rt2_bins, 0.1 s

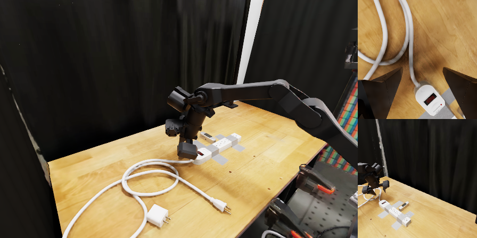R 542 175 67, 31 9 -95, 75 -63 19, 71. Camera 135 536 460, 69 -58 -44, -63 -77 3

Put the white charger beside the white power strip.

0 114 153 130 120 129 159 43
